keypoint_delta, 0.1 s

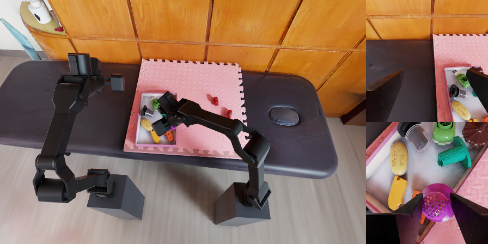R -44 819 464, -29 88 37, 80 2 60, 32. L -284 612 531, 4 62 78, 100 -1 -5, 85. Camera 926, 2 87 49, 100 -2 0

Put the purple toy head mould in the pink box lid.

R456509472491486519466492498 L500500500500500500500500500
